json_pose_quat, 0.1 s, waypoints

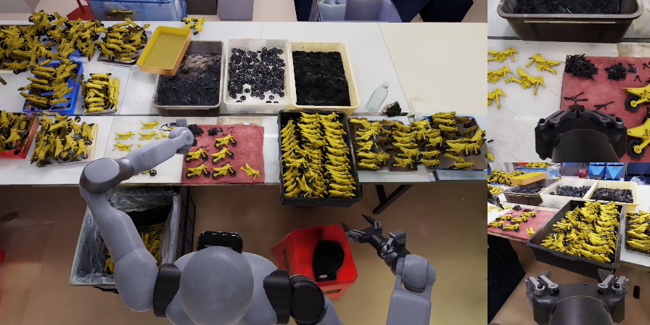R 300 -451 206, 74 32 -59, 39 -92 -1, 90. L 695 241 61, 49 7 -87, 13 -99 -1, 1. Camera -85 -47 1274, 49 1 -87, 5 -100 1
{"right": {"position": [0.300, -0.451, 0.206], "rotation": [0.094, -0.875, -0.174, -0.441], "gripper": 0.090}, "left": {"position": [0.695, 0.241, 0.061], "rotation": [0.021, -0.964, -0.062, -0.256], "gripper": 0.001}}

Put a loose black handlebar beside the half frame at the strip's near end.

{"left": {"position": [0.682, 0.100, 0.071], "rotation": [-0.030, -0.958, 0.115, -0.263], "gripper": 0.000}}
